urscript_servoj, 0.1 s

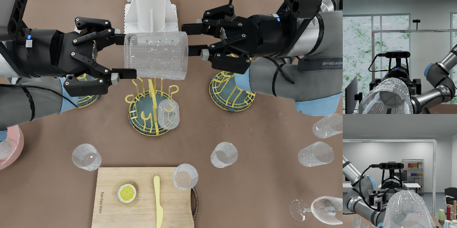R joints 59 -35 62 32 128 47, 595 -43 518, 2 100 -3, 100 -2 -1, 67. L joints -57 -140 -71 -209 -123 -45, 565 52 523, 5 -100 0, -100 -5 0, 44. Camera 834 -16 815, -40 9 -91, 7 100 7
servoj([1.0358, -0.6161, 1.0819, 0.5665, 2.2369, 0.8131]) # right
rq_move(59) # right
servoj([-1.0031, -2.4369, -1.2411, -3.6463, -2.1532, -0.7874]) # left
rq_move(126) # left

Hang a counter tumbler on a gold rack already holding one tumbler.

servoj([1.0890, -0.7085, 1.3463, 0.1081, 2.3510, 0.6553]) # right
rq_move(176) # right
servoj([-1.0168, -2.4584, -1.2190, -3.6755, -2.1764, -0.8134]) # left
rq_move(73) # left
